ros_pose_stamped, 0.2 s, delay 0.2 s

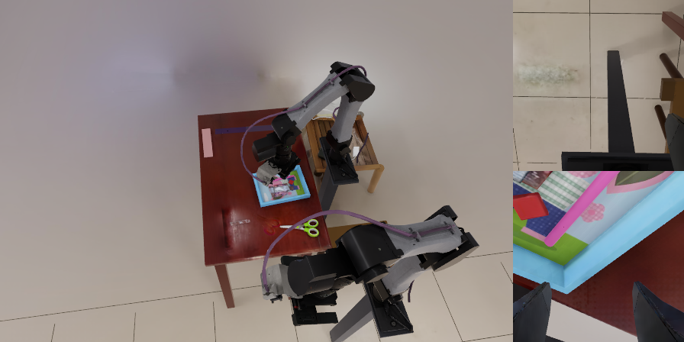R 208 -217 56, -2 -2 -100, 70 -71 0, 47. L 276 310 297, 43 3 -90, 1 -100 -2, 86. Camera 411 487 1076, -7 -56 -82, -99 13 0
right_pose: {position: {x: 0.2083, y: -0.2167, z: 0.0555}, orientation: {x: 0.925, y: 0.380, z: -0.012, w: 0.003}}
right_gripper: {position: 0.0465}
left_pose: {position: {x: 0.2765, y: 0.3100, z: 0.2968}, orientation: {x: -0.975, y: -0.002, z: -0.223, w: 0.013}}
left_gripper: {position: 0.0863}

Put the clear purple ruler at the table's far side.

right_pose: {position: {x: 0.2401, y: -0.2812, z: 0.0581}, orientation: {x: 0.960, y: 0.281, z: -0.006, w: 0.003}}
right_gripper: {position: 0.0471}
left_gripper: {position: 0.0867}
